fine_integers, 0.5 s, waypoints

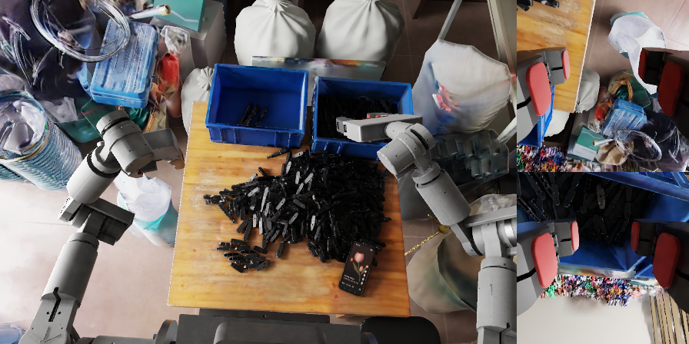R 746 -262 167, 58 12 -81, -21 98 0, 87. L 532 354 189, 23 7 -97, -24 97 1, 106. Camera 41 17 1291, 41 3 -91, 6 -100 0
74568,-26210,16743,-2640,24982,858,8688,53169,35390,18884,-3533,28752,625,10600

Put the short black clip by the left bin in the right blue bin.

72681,-26462,21669,-2620,24923,902,10558,53300,35163,19039,-3461,28726,636,10568
